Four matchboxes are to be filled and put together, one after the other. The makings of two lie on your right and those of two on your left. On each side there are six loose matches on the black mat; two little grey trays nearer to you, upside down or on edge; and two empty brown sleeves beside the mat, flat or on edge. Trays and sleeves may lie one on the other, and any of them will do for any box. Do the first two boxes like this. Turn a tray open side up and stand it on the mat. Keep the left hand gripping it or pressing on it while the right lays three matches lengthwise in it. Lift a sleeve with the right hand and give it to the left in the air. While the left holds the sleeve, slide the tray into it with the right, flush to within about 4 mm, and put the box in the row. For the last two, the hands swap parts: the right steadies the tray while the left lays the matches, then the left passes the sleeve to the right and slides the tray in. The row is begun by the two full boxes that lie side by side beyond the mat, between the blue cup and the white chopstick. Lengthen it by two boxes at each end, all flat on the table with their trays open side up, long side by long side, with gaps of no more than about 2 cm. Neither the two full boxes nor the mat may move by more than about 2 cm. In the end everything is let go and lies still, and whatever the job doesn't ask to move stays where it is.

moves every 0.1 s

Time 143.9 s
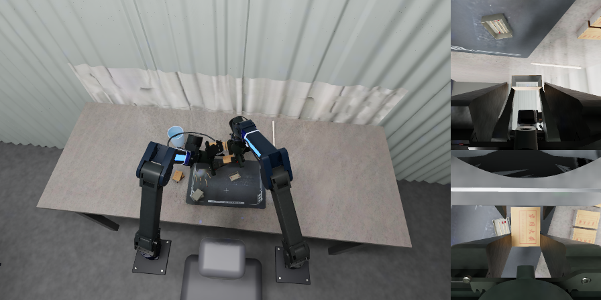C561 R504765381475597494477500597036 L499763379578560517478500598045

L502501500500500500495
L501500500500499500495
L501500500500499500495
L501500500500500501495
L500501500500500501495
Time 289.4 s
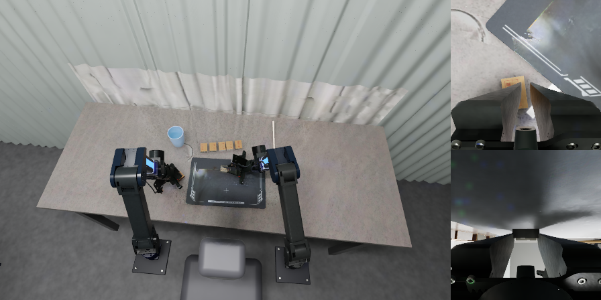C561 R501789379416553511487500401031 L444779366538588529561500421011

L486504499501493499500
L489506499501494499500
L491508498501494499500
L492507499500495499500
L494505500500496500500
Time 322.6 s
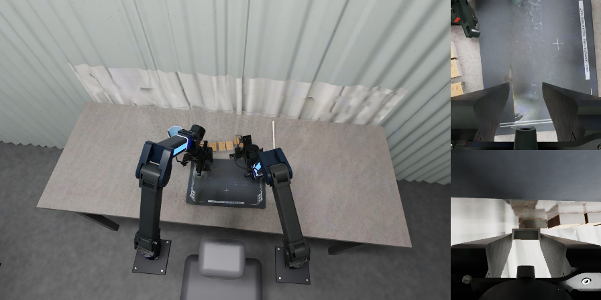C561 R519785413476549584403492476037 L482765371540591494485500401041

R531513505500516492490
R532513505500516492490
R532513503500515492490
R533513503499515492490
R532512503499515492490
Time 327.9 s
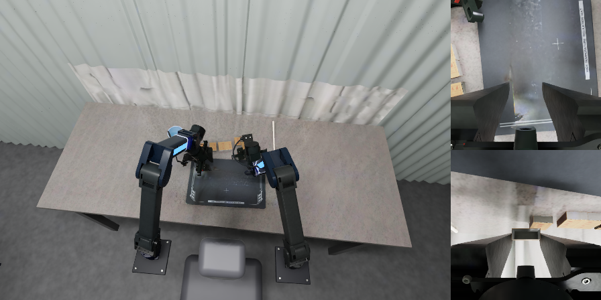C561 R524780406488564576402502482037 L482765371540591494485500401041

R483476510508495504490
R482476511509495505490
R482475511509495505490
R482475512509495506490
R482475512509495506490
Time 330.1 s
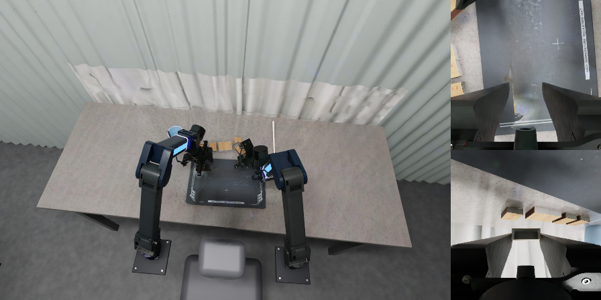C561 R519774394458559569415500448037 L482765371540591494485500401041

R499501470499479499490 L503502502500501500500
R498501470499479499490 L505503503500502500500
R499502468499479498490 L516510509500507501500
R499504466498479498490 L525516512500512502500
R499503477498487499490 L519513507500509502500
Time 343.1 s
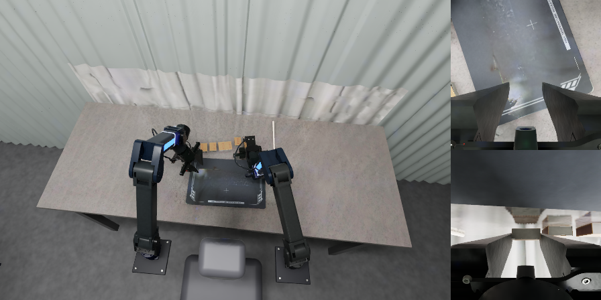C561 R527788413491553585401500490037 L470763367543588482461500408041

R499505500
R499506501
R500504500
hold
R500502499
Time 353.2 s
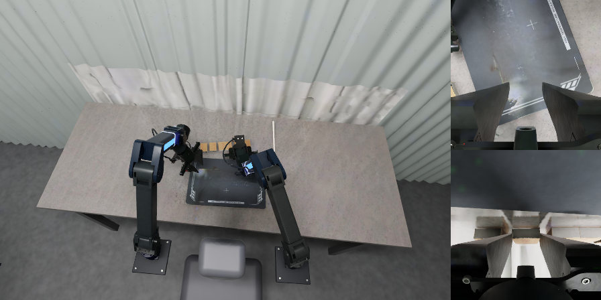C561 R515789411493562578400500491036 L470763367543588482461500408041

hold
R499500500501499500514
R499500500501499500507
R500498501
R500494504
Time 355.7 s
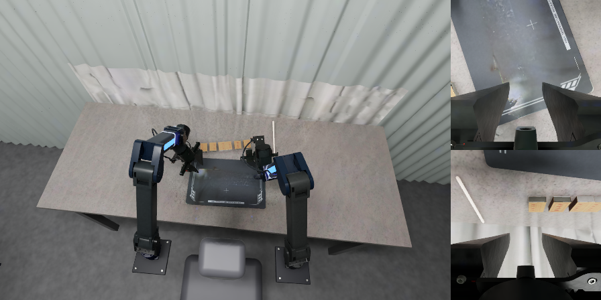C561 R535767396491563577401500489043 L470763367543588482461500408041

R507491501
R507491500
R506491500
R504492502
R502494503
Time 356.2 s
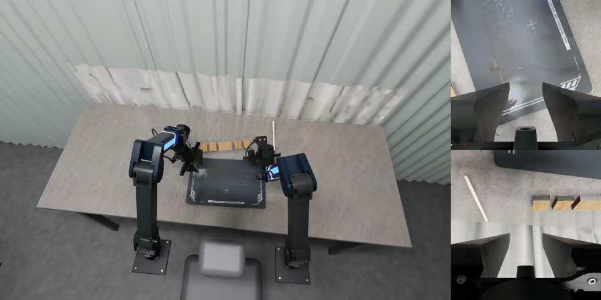C561 R537766395492563578401500489043 L470763367543588482461500408041

R501495503
R501495503
R501495503
R501495503
R501496502
R500497501
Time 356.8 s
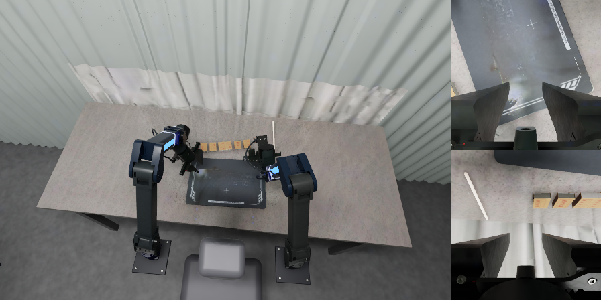C561 R537765396492561578401500489043 L470763367543588482461500408041

hold
hold
hold
hold
hold
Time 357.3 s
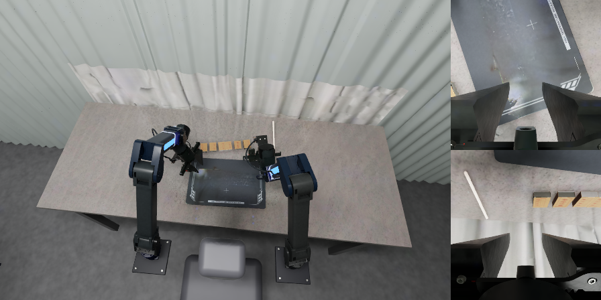C561 R537765396491561579401500489043 L470763367543588482461500408041

hold
hold
hold
hold
hold
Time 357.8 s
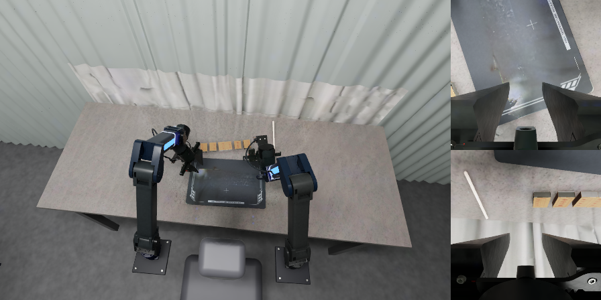C561 R537765396491561579401500489043 L470763367543588482461500408041

hold
hold
hold
hold
hold
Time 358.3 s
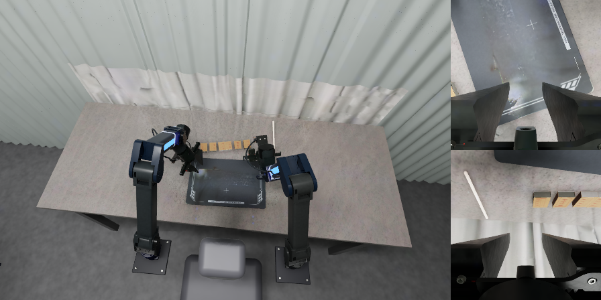C561 R537765396491561579401500489043 L470763367543588482461500408041

done
